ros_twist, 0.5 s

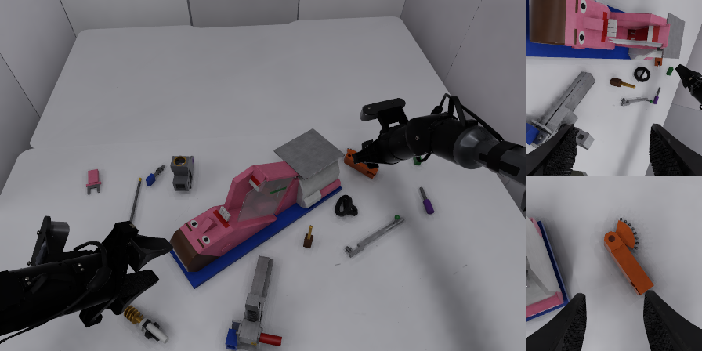R 516 -240 117, 56 9 -82, 21 -98 4, 39. L 243 166 233, 50 -59 -64, 41 -48 77, 49. Camera 7 37 688, 63 -5 -77, -8 -100 0

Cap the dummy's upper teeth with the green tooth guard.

right_twist: {linear: {x: 0.039, y: -0.101, z: -0.031}, angular: {x: 0.03, y: 0.07, z: -0.24}}
right_gripper: {position: 0.040}
left_twist: {linear: {x: -0.008, y: 0.031, z: 0.029}, angular: {x: 0.15, y: -0.29, z: 0.00}}
left_gripper: {position: 0.050}
